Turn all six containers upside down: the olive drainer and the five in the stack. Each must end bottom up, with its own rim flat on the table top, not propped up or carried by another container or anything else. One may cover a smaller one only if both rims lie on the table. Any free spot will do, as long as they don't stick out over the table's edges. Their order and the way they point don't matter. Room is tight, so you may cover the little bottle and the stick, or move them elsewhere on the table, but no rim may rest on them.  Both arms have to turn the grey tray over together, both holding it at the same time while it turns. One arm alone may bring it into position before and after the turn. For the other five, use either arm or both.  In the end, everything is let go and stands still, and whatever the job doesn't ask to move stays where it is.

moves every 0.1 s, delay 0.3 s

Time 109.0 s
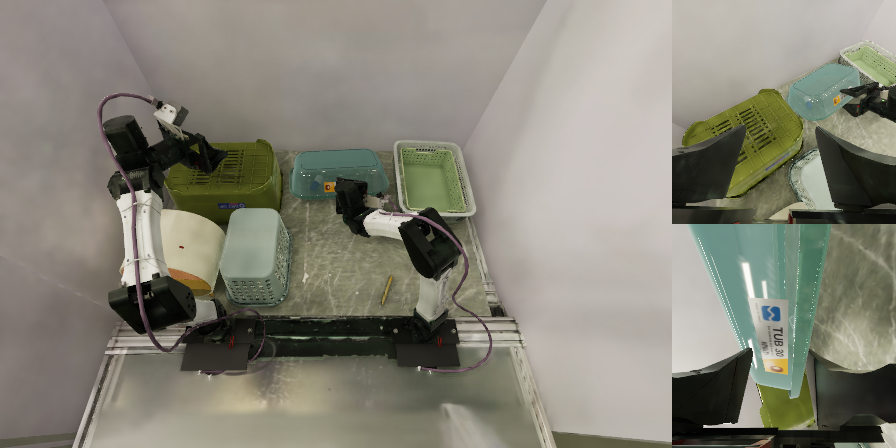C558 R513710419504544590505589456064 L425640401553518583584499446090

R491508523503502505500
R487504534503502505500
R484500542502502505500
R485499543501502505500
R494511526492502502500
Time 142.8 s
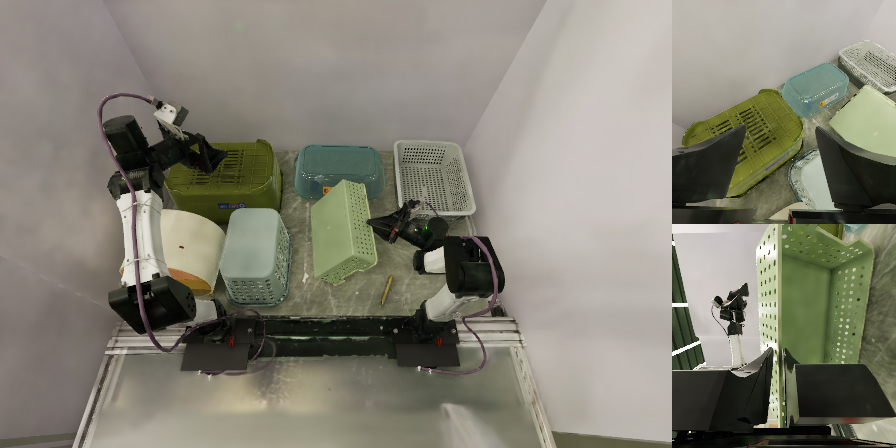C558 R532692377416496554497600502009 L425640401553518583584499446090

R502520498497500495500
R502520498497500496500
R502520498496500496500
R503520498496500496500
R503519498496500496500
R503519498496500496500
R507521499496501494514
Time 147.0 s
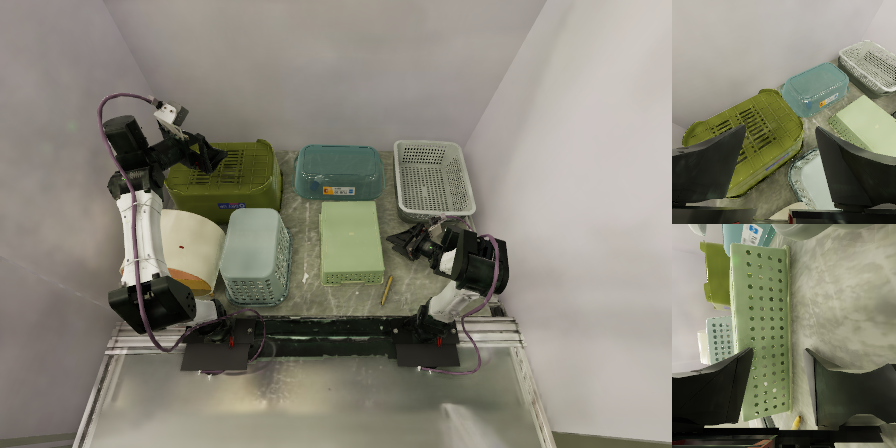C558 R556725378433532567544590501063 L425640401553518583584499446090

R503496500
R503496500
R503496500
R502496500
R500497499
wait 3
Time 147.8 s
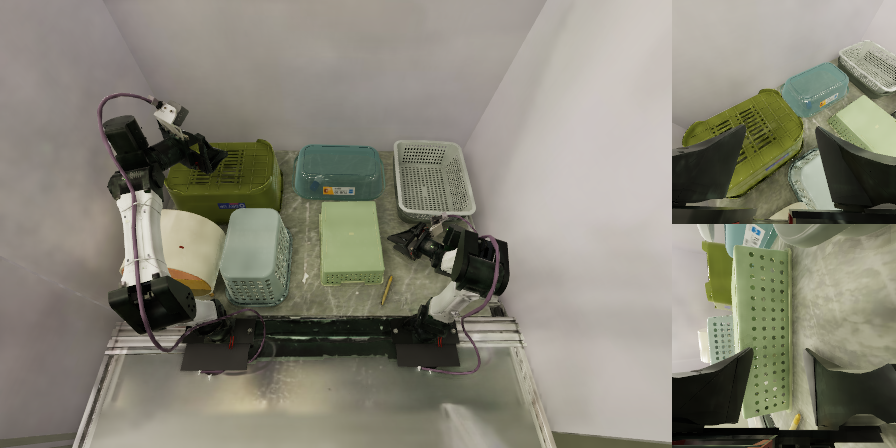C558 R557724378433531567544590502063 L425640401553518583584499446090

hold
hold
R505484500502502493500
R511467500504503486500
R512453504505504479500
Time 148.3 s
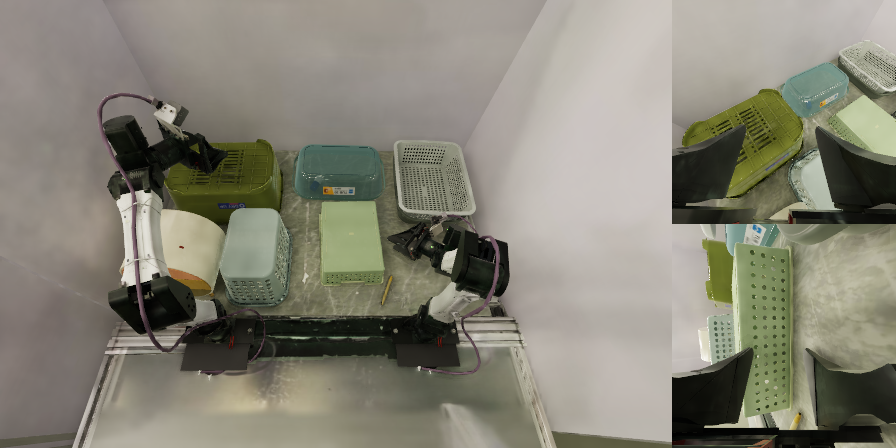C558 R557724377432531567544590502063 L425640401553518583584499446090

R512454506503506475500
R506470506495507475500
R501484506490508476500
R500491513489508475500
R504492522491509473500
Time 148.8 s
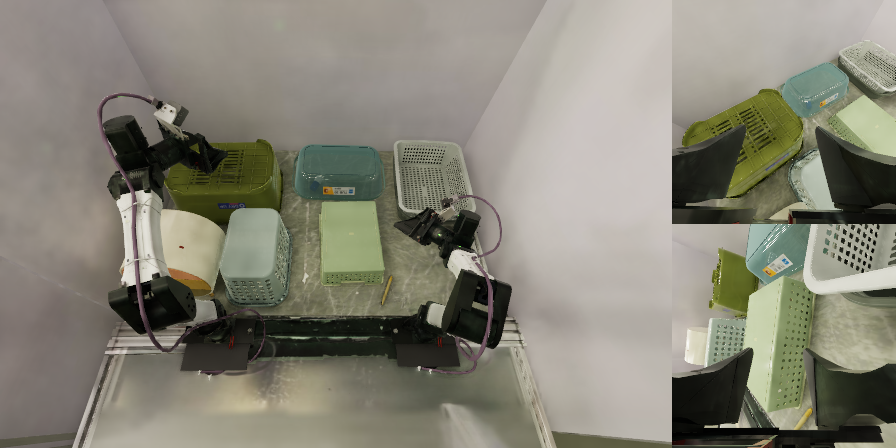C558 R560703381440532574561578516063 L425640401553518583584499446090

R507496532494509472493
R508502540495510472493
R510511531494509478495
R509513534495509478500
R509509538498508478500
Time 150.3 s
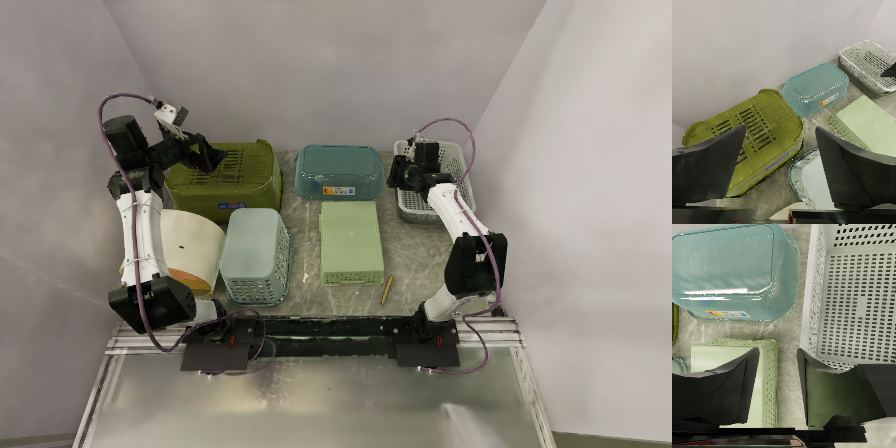C558 R556690417484563576598516507046 L425640401553518583584499446090

R507508536501507477500
R508511533500508476500
R507508530500507479500
R507512527500507479500
R510516520499507479500
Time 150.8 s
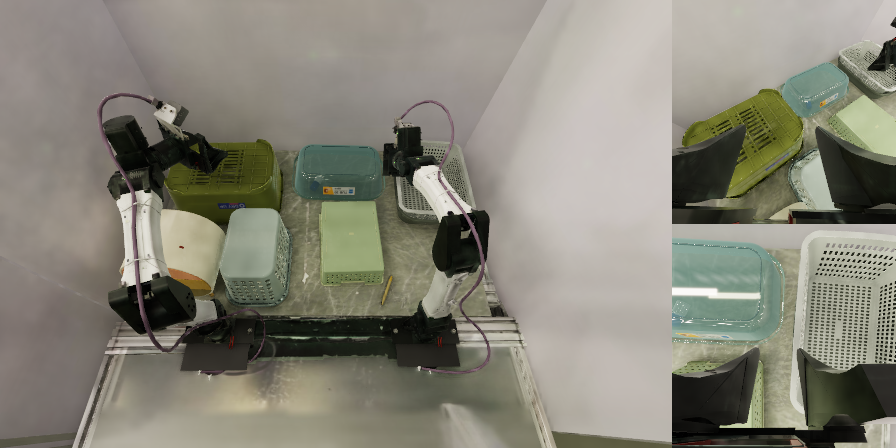C558 R556690431500563578600494505046 L425640401553518583584499446090

R510515521500508479500
R508512516500507484500
R508513511500507485500
R509511507500506487500
R509511507501506487500
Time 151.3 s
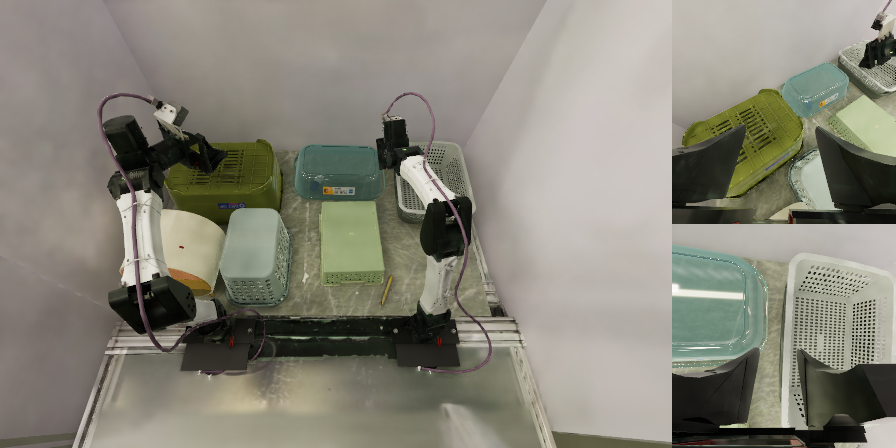C558 R557693441515562577596474502046 L425640401553518583584499446090

R507512508501506488500
R505512509502506489500
R504511510502506490500
R504509510503505490500
R504505510504505492500
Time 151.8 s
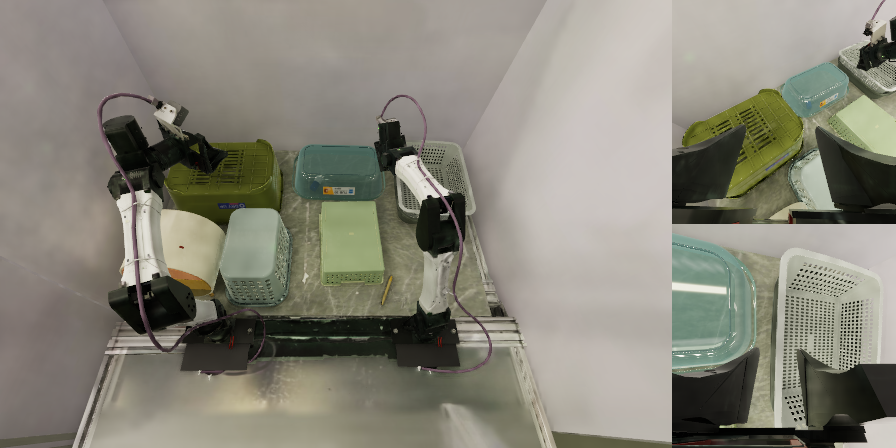C558 R560697442524562575593463501046 L425640401553518583584499446090

R502503508504505493500
R501502507504505495500
R500503506503505496500
R499503506503504496500
R499502506503504496500
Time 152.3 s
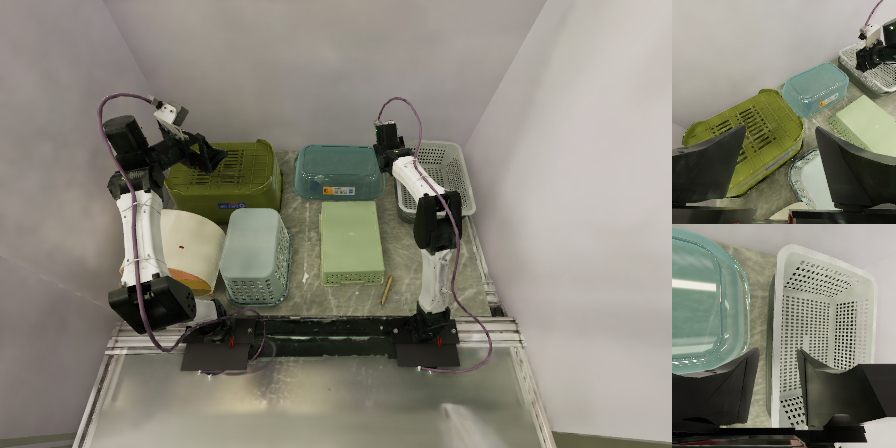C558 R561699444529560574590457501046 L425640401553518583584499446090

R499503505503504496500
R499503505503504497500
R499503505503504497500
R499503505503504497500
R499503505503504497500
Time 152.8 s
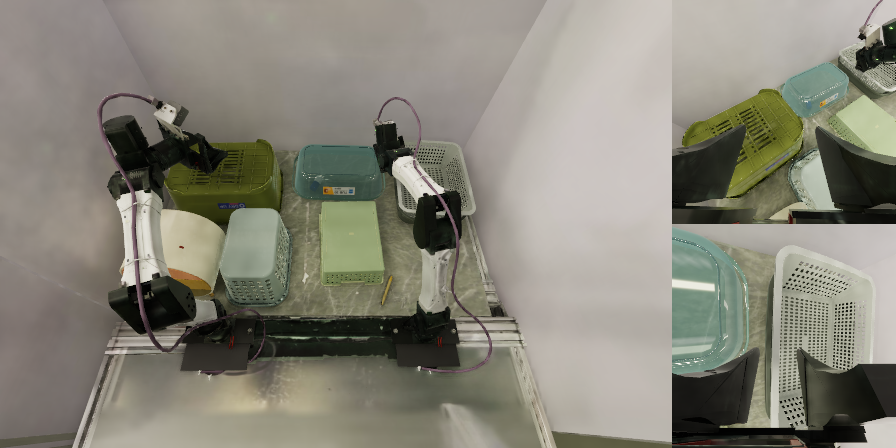C558 R561699444529560574590456501046 L425640401553518583584499446090

R499503505503504497500
R499503505503504497500
R499503504503504497500
R500501503503503498500
R501498502502503499500
R502497501
R502498500
hold
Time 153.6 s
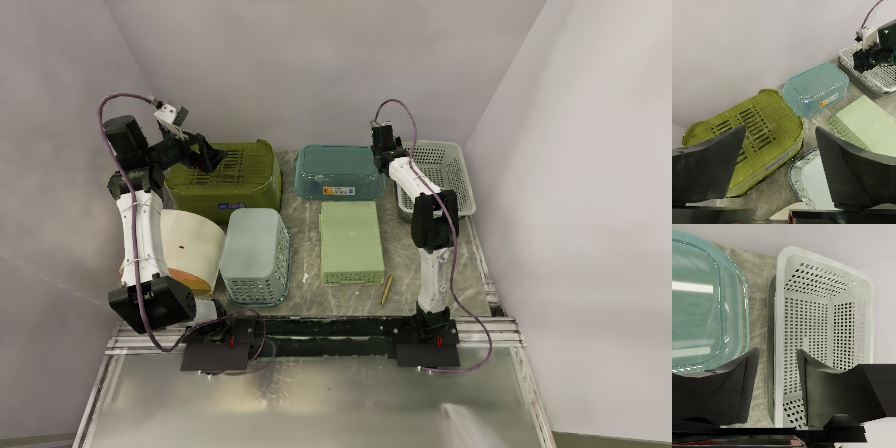C558 R561701445532558575589453499046 L425640401553518583584499446090

R502501499
hold
hold
hold
hold
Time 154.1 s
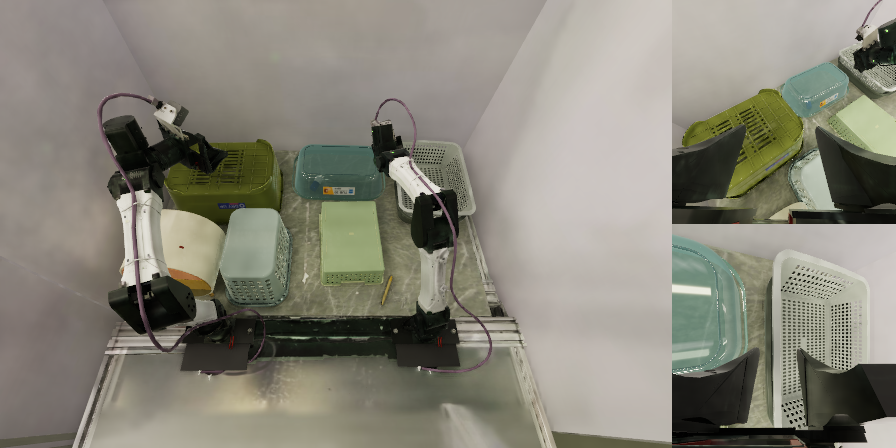C558 R561699445533557575588453497046 L425640401553518583584499446090

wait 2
R504512499
R508521500
R508521499
R511527498
R512525499
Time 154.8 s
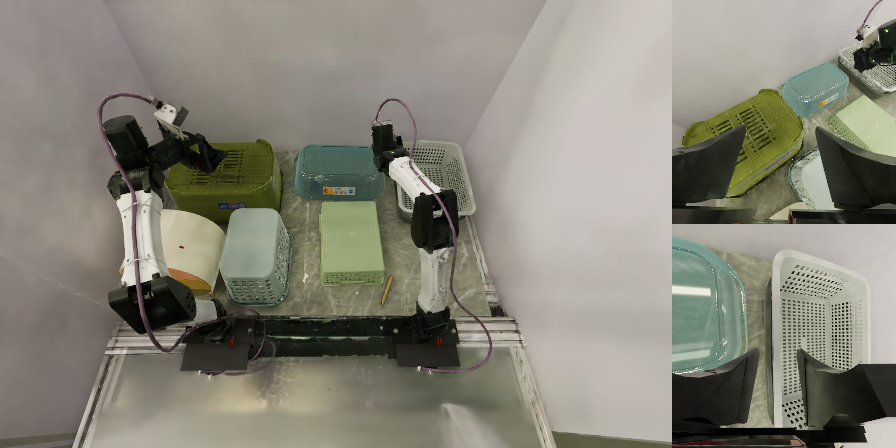C558 R561700445534557575588453496046 L425640401553518583584499446090

R512525500499499499500
R512521500
R512518500
R511517500
R512518499
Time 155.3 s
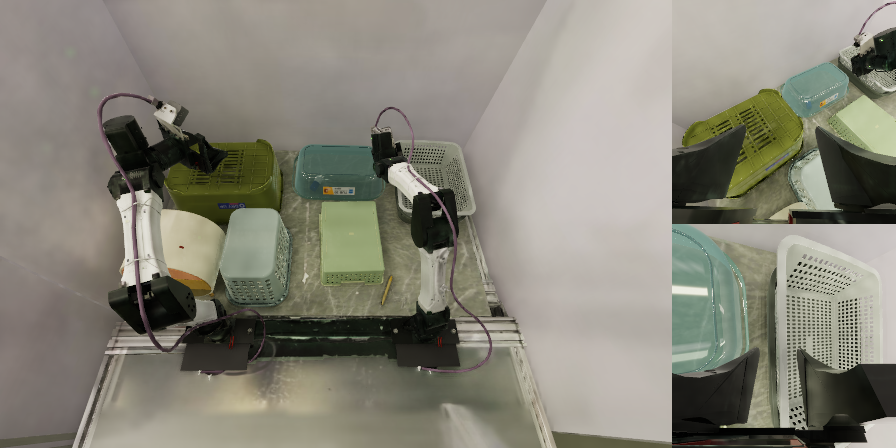C558 R562707445534557575588453495046 L425640401553518583584499446090

R512518498
R512518498498498499500
R511519498498498499500
R509517498498497499500
R507514499497497499500
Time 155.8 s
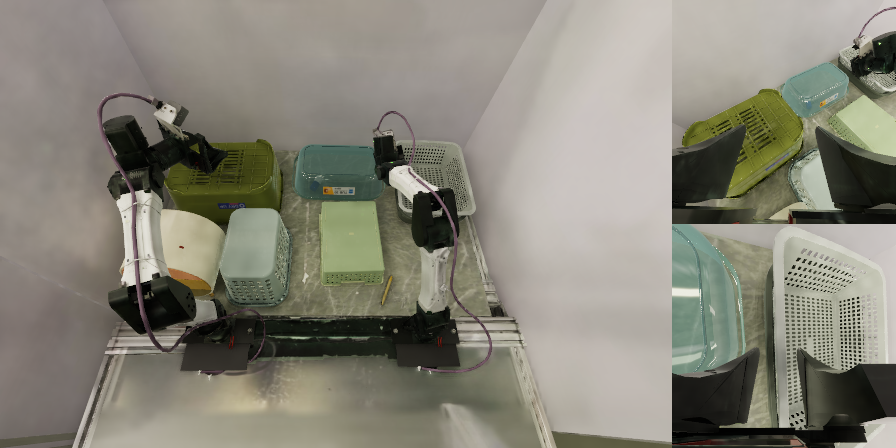C558 R564710445535556575588453494046 L425640401553518583584499446090

R506512498497497500500
R506511498497497500500
R506509498497497500500
R506509498497498500500
R506509498497498500500
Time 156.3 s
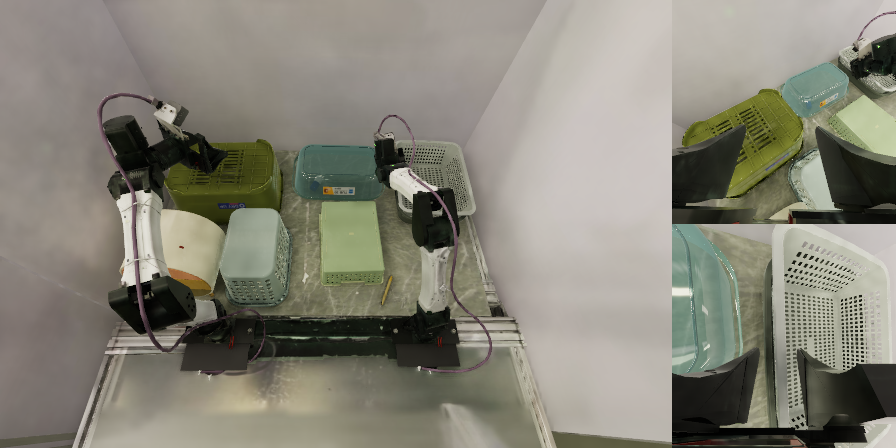C558 R565712445535555575588453494046 L425640401553518583584499446090

R506509498497498500500
R506509498497498500500
R506509498497498500500
R505509498497497500500
R506508498498498500500
R506508498497498500500
R506508498498498499500
R506508498497498499500
R506508498497498499500
R506508498497498499500
R506508498497498499500
R506508498497498500500
R505508498498498500500
R504507498
R501507497
R500506498
R500505498
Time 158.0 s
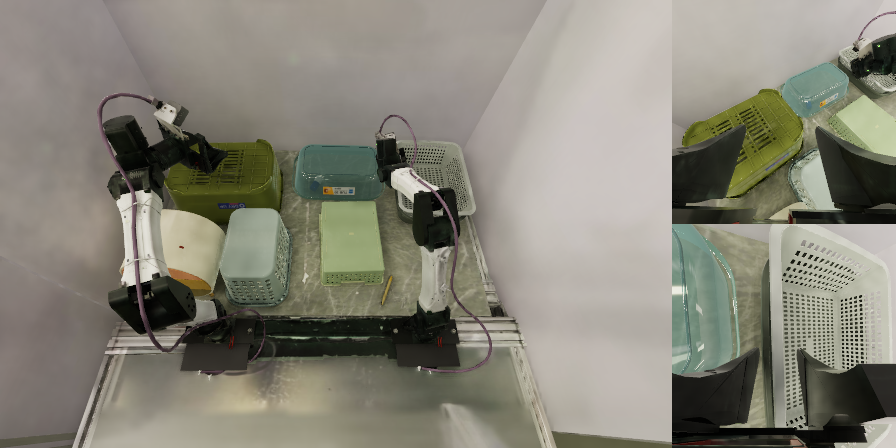C558 R566712445535556575588453494046 L425640401553518583584499446090

R500505498
R500505498
R500508497
R500510496
R500509496499498500460
R500505498500499500460
R500500500500499500468
R502497500501500500484
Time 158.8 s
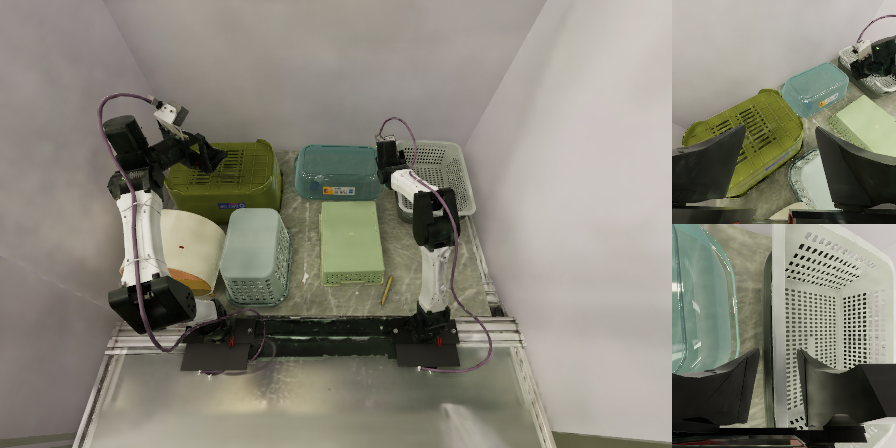C558 R567715444534557575588452496039 L425640401553518583584499446090

R498501499499499501489
R498501498499499501489
R497501498499499501489
R496485498
R495469498
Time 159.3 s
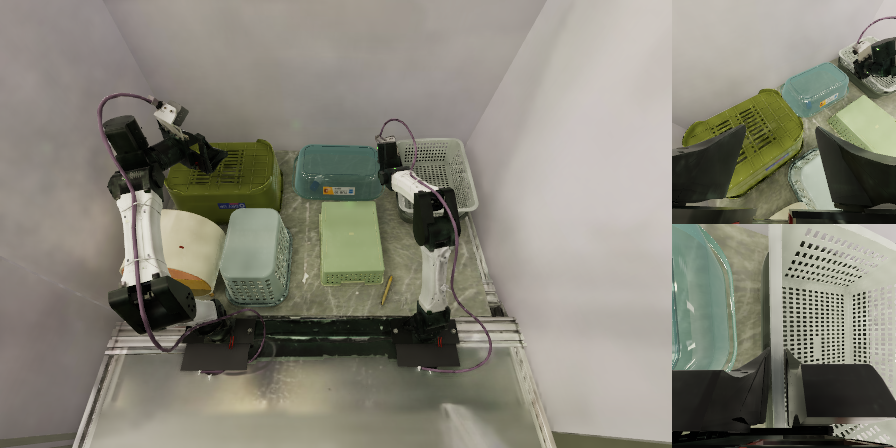C558 R568715445535556575587452495012 L425640401553518583584499446090

R494452497
R495436496
R496418492
R497428491504500500490
R496418484504500500490
R494411480505499503490
R493422484506499503490
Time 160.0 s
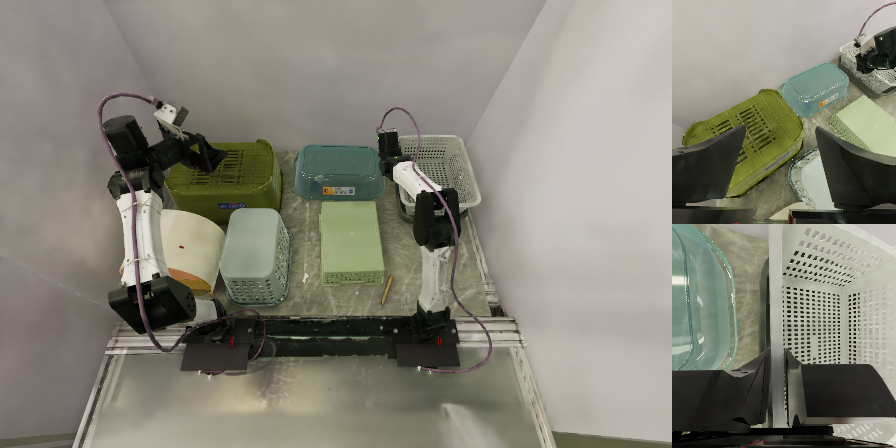C558 R567708445534560572588452498012 L425640401553518583584499446090

R491415481507499505490
R487419476507498512490
R488433479506498511490
R484433476507496517490
R483436469507496521490
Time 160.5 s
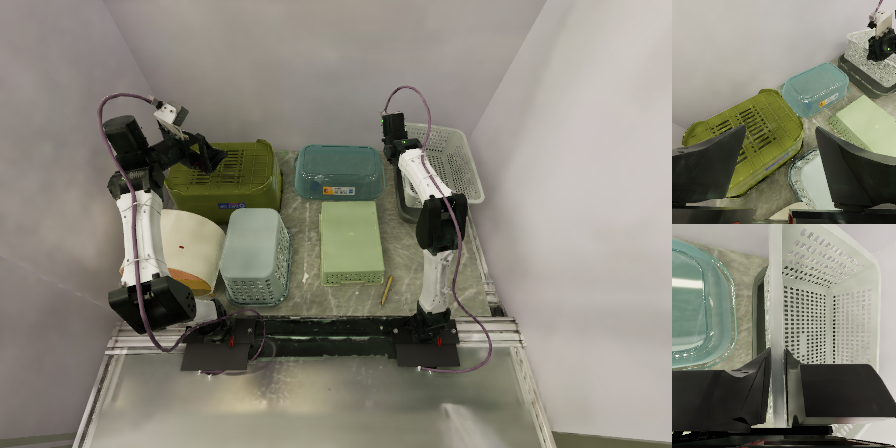C558 R566688442532561572589455498012 L425640401553518583584499446090

R479432465507496526490
R478429460508498529490
R484437468508499523490
R485441467508500524490
R484446464507500525490
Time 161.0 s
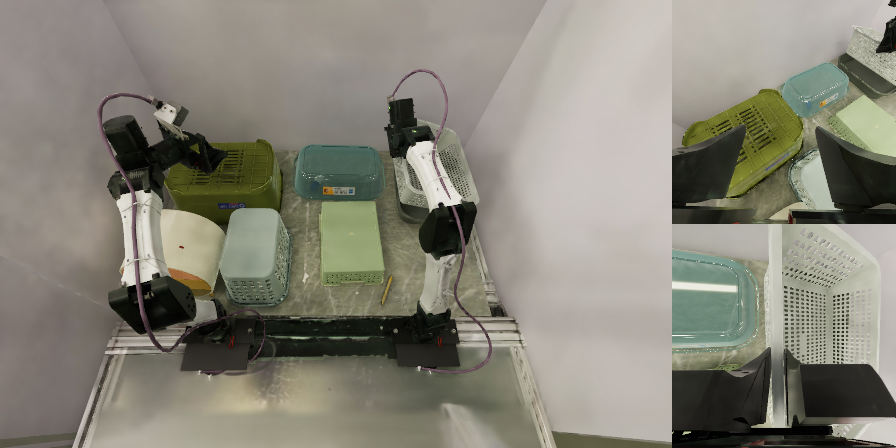C558 R559675435516566574597475502012 L425640401553518583584499446090

R481446460506500529490
R479443456506500531490
R477443454506500532490
R476449454505500532490
R475456455503500533490
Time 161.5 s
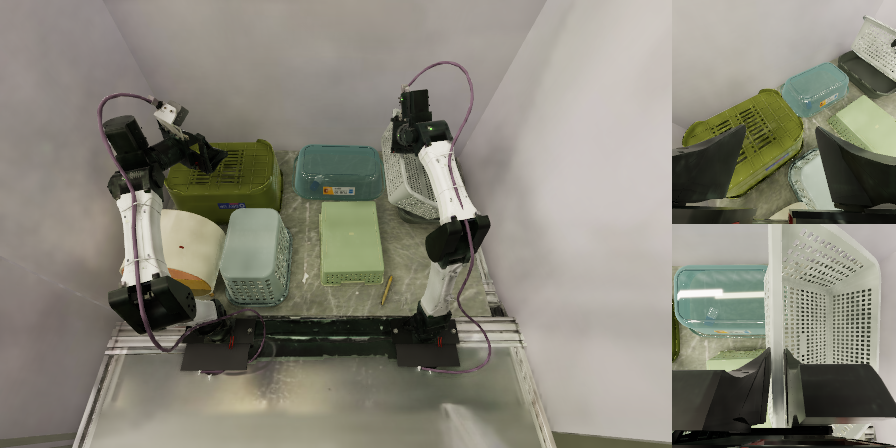C558 R552661425497565576600503501012 L425640401553518583584499446090

R474462458502500533490
R473463460502499534490
R472463463503499534490
R471460466505499535490
R470459469506499535490
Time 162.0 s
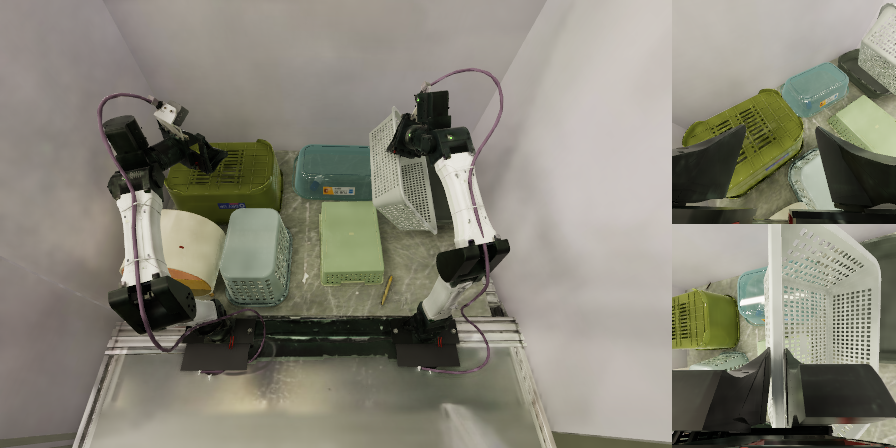C558 R545650411477561576593537499012 L425640401553518583584499446090

R469459471507499536490
R468461473507499536490
R468463474507498537490
R467464475507497537490
R465465474508496538490
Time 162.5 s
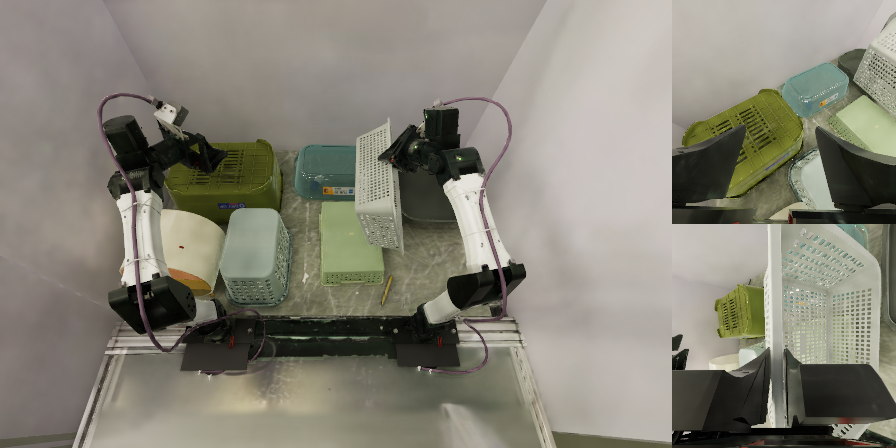C558 R538647400462554575577563494012 L425640401553518583584499446090

R467465474508496538490
R469465474509496538490
R472466475509496538490
R475467477510496539490
R478472479510495539490
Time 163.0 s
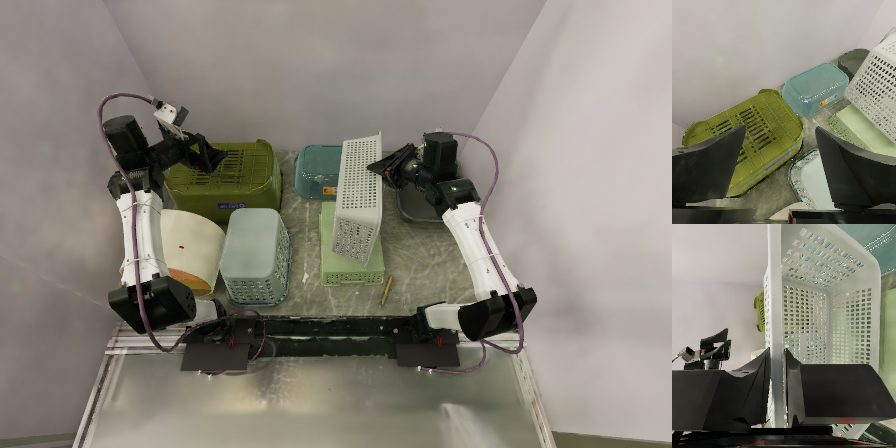C558 R529649391447539575548587489012 L425640401553518583584499446090

R480478481510495539490
R484474485510495530490
R488476488509495525490
R492476490509495521490
R494481490509496519490
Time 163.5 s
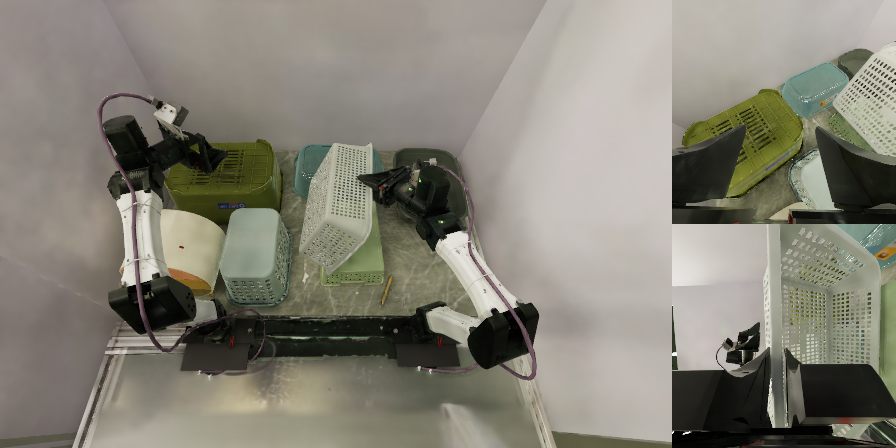C558 R523653386439518577517598490012 L425640401553518583584499446090

R494482489509496517490
R494478490509496515490
R494475490510496514490
R495477491510496513490
R495481491509496512490
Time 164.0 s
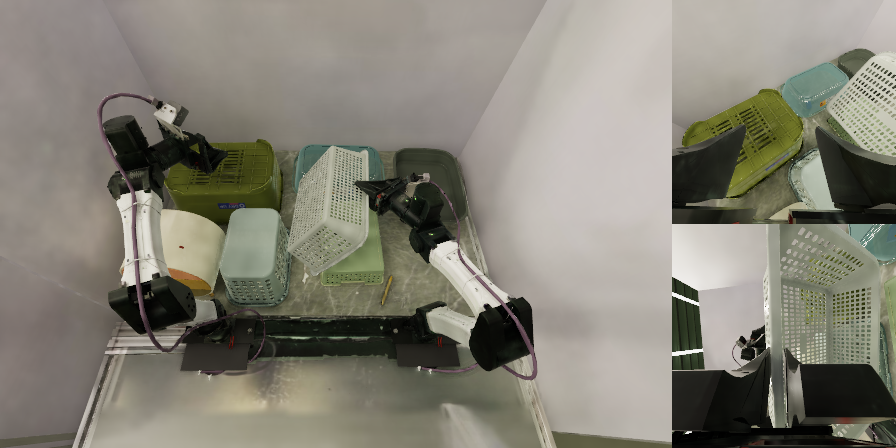C558 R521658385436506577498599490012 L425640401553518583584499446090

R495483491508496512490
R495480491507496510490
R495476490508496509490
R495474490508497508490
R495475490507497507490
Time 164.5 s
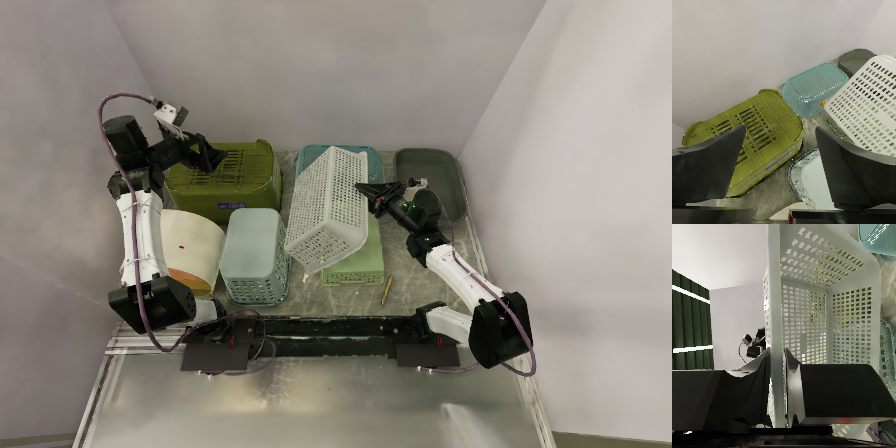C558 R521660385436500577491599492012 L425640401553518583584499446090

R496478490506497507490
R497479491506497506490
R497479491506497506490
R497479491506497506490
R497478491506497506490
